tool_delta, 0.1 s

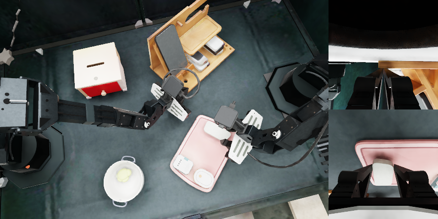R 164 632 122, -36 91 22, -53 -1 -85, 38. L 46 642 285, 66 40 64, -70 1 71, 0. Camera 665, -4 95 32, 100 5 0

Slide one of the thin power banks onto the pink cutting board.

R504499506502500499490 L525507502499506501500
